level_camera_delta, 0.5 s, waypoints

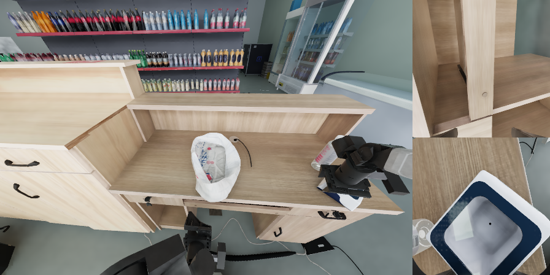R 480 464 268, 40 90 17, -27 30 -92, 57. L -80 594 175, 7 35 93, -4 94 -35, 73. Camera 493, -1 62 78, 100 2 0

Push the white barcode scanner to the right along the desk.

R476409489513491499499 L500500500500500500501
